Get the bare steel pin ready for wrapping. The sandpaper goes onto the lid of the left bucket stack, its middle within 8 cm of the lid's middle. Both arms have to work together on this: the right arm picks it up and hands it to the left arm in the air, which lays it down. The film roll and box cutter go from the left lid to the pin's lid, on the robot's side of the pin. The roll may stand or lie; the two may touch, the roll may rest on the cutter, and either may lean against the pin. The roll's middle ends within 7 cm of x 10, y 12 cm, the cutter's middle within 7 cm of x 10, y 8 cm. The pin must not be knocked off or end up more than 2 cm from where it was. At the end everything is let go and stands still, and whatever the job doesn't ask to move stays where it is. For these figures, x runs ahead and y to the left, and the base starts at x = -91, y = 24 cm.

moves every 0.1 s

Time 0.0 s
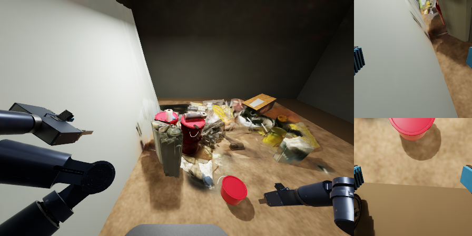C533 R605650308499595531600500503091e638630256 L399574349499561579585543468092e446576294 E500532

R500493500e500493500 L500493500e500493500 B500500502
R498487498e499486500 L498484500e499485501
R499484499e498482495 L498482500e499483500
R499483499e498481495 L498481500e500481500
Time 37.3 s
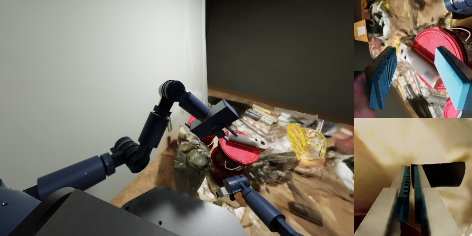C543 R584740310498600509403500477013e586627243 L557597324575565495435576504034e463599301 E518542

R489487496501500500540
R487489494500500500540
R493495497500500500522
R498500499499500500507
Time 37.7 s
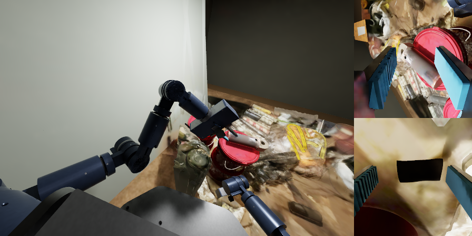C543 R581737308498600509403500477064e585631237 L557597324575565495435576504034e463599301 E518542

hold
hold
hold
hold
R497503503501500501500
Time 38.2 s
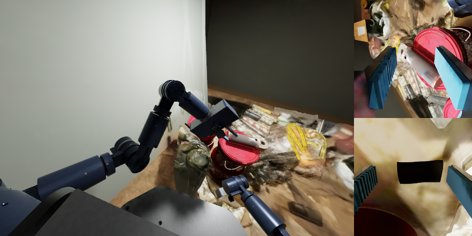C543 R581737308499600509403501477065e585631238 L557597324575565495435576504034e463599301 E518542

R494506507502499501500
R493507508
R493507508502499500500
R496508506503498501500
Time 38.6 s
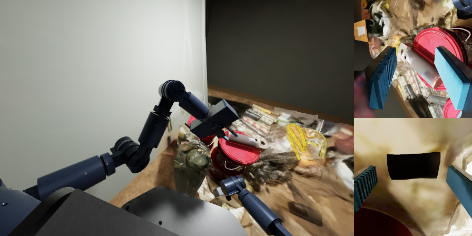C543 R578740311498599511403500475065e583628241 L557597324575565495435576504034e463599301 E518542

R498508503502498501500
R499508501502498501500
R500508501503498501500
R501505500
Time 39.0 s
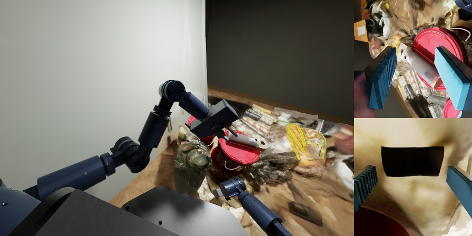C543 R578743312496599515404500472065e583628242 L557597324575565495435576504034e463599301 E518542

R500502499
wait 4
R501501500
R501502499
R500502499
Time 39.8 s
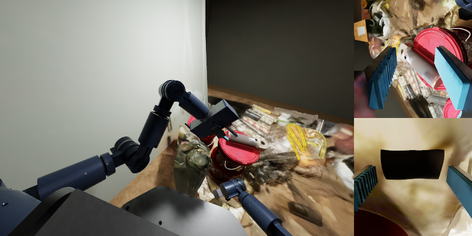C543 R578743312496599515404500472065e584628241 L557597324575565495435576504034e463599301 E518542

R501502499
R501502499
R500502499
R500502499
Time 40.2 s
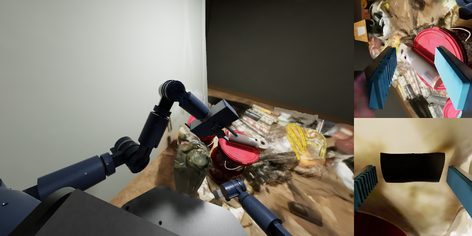C543 R578744311496599515404500472065e584628241 L557597324575565495435576504034e463599301 E518542

R501502499
R501502499
hold
hold
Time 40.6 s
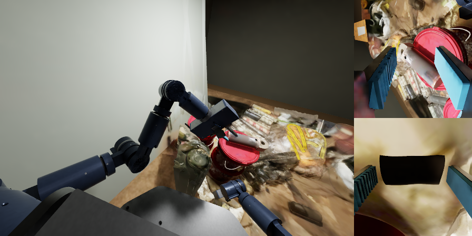C543 R578744311496599515404500472065e584628241 L557597324575565495435576504034e463599301 E518542

hold
hold
R500502500
R500503499
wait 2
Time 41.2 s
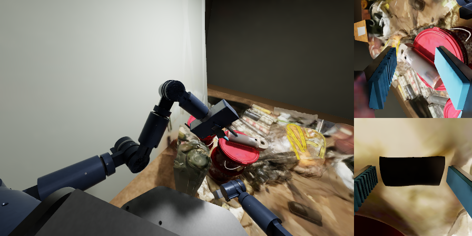C543 R578744311496599515404500473065e583628242 L557597324575565495435576504034e463599301 E518542

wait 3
R500502500
R500502500
R501502500
hold
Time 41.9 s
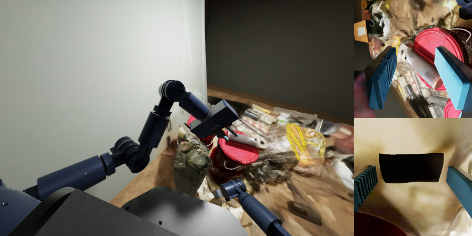C543 R577744312495599516404500473065e584629241 L557597324575565495435576504034e463599301 E518542

R500500500 B500500500
R500500500
hold
hold
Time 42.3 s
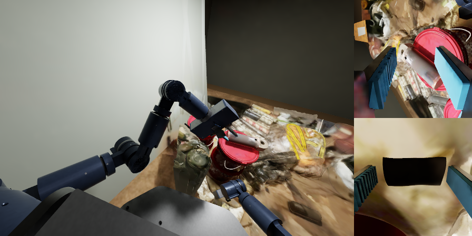C543 R578744311496599515404500472065e584629241 L557597324575565495435576504034e463599301 E518542

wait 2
R500502500
R500502500501500500495
R500500500501500500495
R500501500500500500490
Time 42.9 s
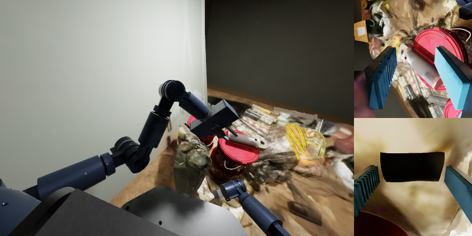C543 R578744311495599516404500473058e584629241 L557597324575565495435576504034e463599301 E518542

R500501500500500500490
R500501499500500500490
R500500500500500500495
R500500500500500500490
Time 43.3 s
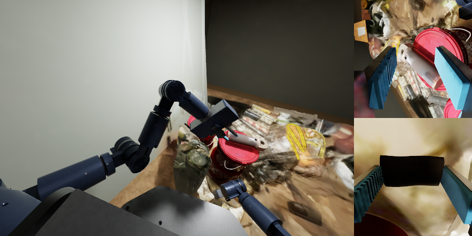C543 R578744312496599516404500473053e584629241 L557597324575565495435576504034e463599301 E518542

R500501500500500500495
R500500500500500500490
R500500500500500500495
R500501501500500500495
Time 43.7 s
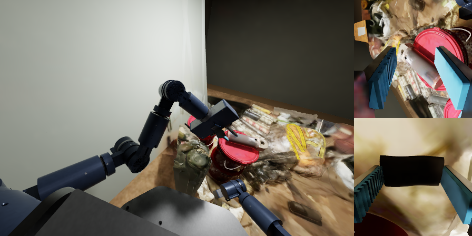C543 R578743312495599516404500473053e584629241 L557597324575565495435576504034e463599301 E518542

R500500501500500500495
R500500500500500500505
hold
hold
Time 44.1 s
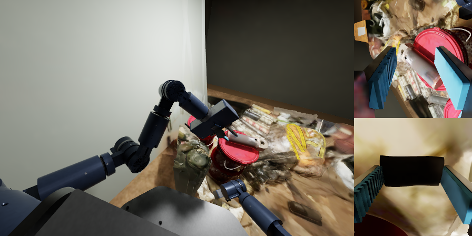C543 R578744311496599516404500473053e584628241 L557597323575565495435576504034e463599301 E518542

hold
R500498500e500497500 Le500499499
R500495500e500494500 Le499498498
R500492500e500492500 Le499497498
R500492500e500492500 Le499497498
R500492500e500492500 Le498497498
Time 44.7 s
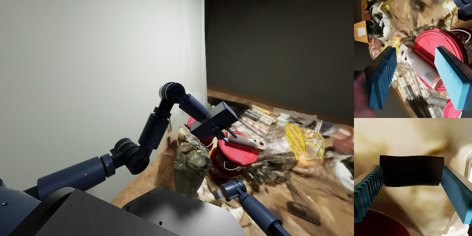C543 R578744311496599516404500473053e584629241 L557599323575566494434575504034e463600300 E518542

R500492500e500492500 Le498498498
R500492499e500492500 Le498498497
R500492500e500493500 L500502499e498498497
R500492500e500493500 L500502500e498499497
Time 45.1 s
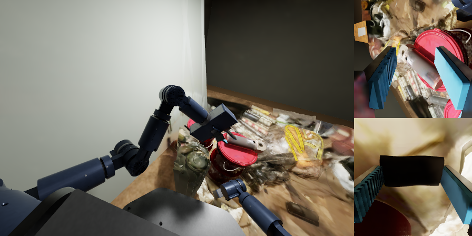C543 R578743312496599516404500472053e584629241 L557602323575566494434575504034e462602299 E518542

R500493499e499491501 L500503500e498499497
R500492500e499491501 L499502500e498498497
R500493500e500492501 L500503500e498498497
R500492501e500492501 L500503500e498498497
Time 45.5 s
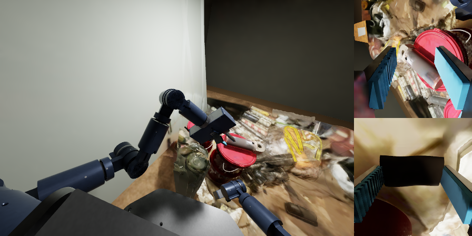C543 R578744311496599516404500473053e584629241 L557605323575566494434575504034e462604298 E518542

R500492500e500492500 L500502500e498498497
R500492500e500492500 L500502499e498498497
R500492500e500492500 L500503500e498499497
R500492500e500492500 L500503500e498498497
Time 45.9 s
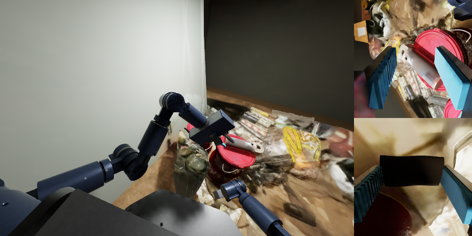C543 R578744311496599516404500473053e584629241 L557608323575566494434575504034e461606297 E518542

R500492500e500492500 L500503500e498498497
R500492500e500492500 L500503500e498498497
R500493500e500492500 L500503500e498498497
R500492500e500492500 L500502499e498498497
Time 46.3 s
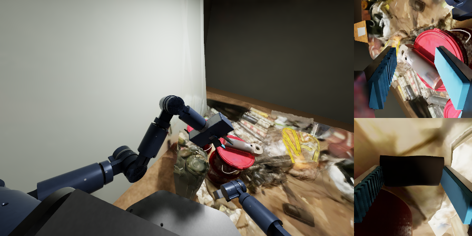C543 R578744311496599516404500473053e584629241 L557611323575566495434575504034e460608296 E518542

R501492500e500493500 L500503500e498498497
R501493499e500492500 L500503500e498498497
R500493499e499490502 L500503500e497497497
R499491500e499491501 Le498497497
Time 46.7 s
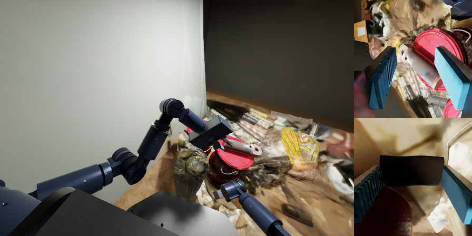C543 R578744311496599515404500473053e584629241 L557614323575566495434575504034e459610295 E518542

R500492500e500492500 L500502500e498497497
R500492500e500492501 L500503500e498498497
R500492501e500492501 L500503500e498498497
R500493500e500493500 L500503500e498498497
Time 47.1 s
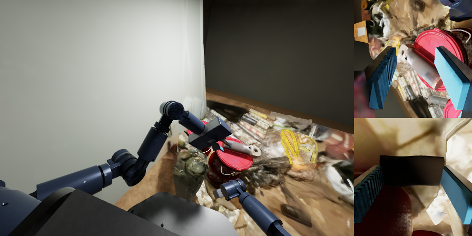C543 R578743312496599516404500472053e584629241 L557616323575566494434575504034e459611295 E518542

R500493500e499490502 L500503500e497497497
R500491500e500491501 Le497496497
R500491501e500492500 L500502500e498497497
R500493500e500492500 L500503500e498497497
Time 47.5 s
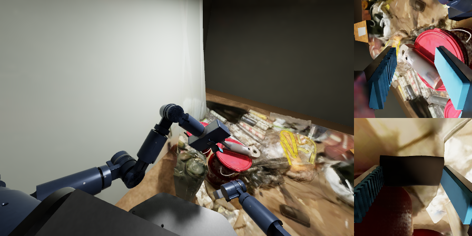C543 R578744311496599516404500473053e584629241 L557619323575566495435576504034e458612294 E518542

R500492500e500492500 L500503500e497498497
R500493500e500493500 L500503500e498498497
R500497500e500496500 L500502499e499499498
Re499497501 L500503500e499500499
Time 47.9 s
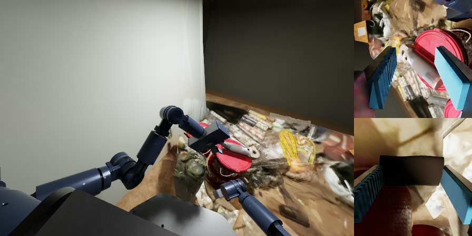C543 R578743312496599516404500472053e584629241 L557621323575566494435575504034e457614293 E518542

Re499498501 L500503500e499500499
Re499498501 Le499500499
Re500498501 Le499499500
hold
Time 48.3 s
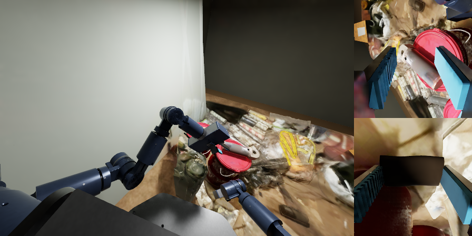C543 R578743312496599516404500472053e584629240 L557622323575566495434575504034e457614293 E518542

hold
hold
hold
R501485494 L501500499
R501471488 L501501498
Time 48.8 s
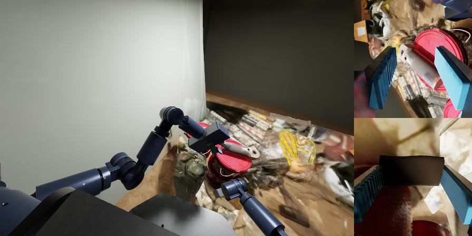C543 R577740312495598517404500473053e584631237 L557622323575566495435575504034e457614293 E518542

R502465482 L502501498
R502458483 L502502498
R501453488499499499500 L502502497e496501506
R500450492498498499500 L503502496e495501507
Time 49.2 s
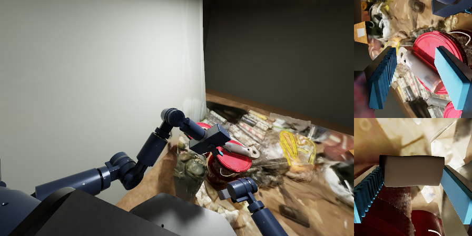C543 R579719305496599515404500472053e584637225 L558624321575566494434575504034e456615293 E518542

R499447496 L503502497
R499445499498498500500 L503502497
R499445500498497499500e506494515 L503502497
R500444501499498499500e507493518 L503503496
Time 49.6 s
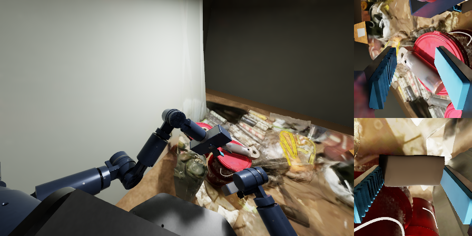C543 R579696304497599512405501469053e585636228 L559624320575565495435576504034e456615293 E518542

R500445501500495501500 L504503495499499501500
R498444502501491504500 L504503495e497500505
R498451503504486507500 L504503496e495501506
R498458505507482510500 L503502497
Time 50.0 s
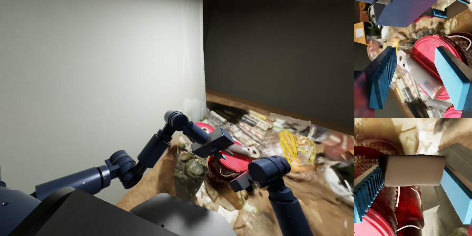C543 R578673305487598515412495453053e588633235 L561626318575566495434575503034e455616294 E518542

R498463505508482511500 L504502496
R498467505508482511500 L504503496
R498468504508481511500 L503503496
R498467504508482511500e524493511 L503502496
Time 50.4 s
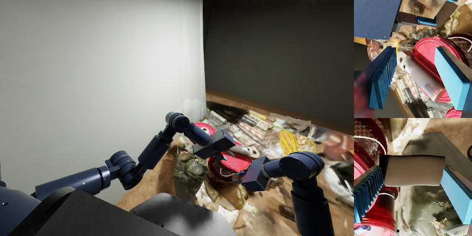C543 R577659307466592520431489429053e595631239 L562627317575566495434575503034e455616293 E518542

R497469505508482511500e525492511 L503502496e496501505
R498471506508481511500 L503502496e495501506
R496475506508482511500 L502502498
R495477507508483510500 L502502498
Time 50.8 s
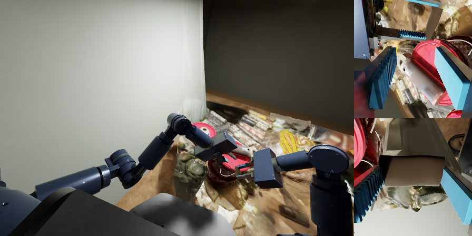C543 R575647309446582518456490411053e604627244 L564628315575566495434575503034e455616294 E518542

R495479508507483510500 L502501497
R495480509507483510500 L502501498
R495480509507483510500e519484513 L502501498
R495480508507483510500e519482514 L502501498
